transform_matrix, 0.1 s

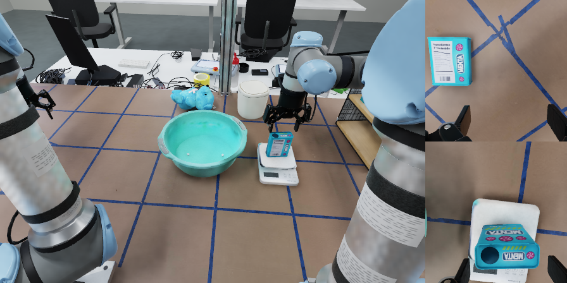R 548 -222 146, 0 0 -100, 14 -99 0, 88. L 502 633 154, 0 1 -100, 77 -64 0, 87. Camera -111 -18 674, 74 5 -67, 7 -100 1
right matrix: 0.990 0.140 -0.002 0.548 0.140 -0.990 -0.003 -0.222 -0.003 0.002 -1.000 0.146; gripper: 0.088
left matrix: 0.641 0.768 0.003 0.502 0.768 -0.641 0.005 0.633 0.006 -0.001 -1.000 0.154; gripper: 0.087

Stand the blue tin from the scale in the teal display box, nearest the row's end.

right matrix: 0.990 0.140 -0.007 0.547 0.140 -0.990 -0.003 -0.221 -0.007 0.002 -1.000 0.115
left gripper: 0.088
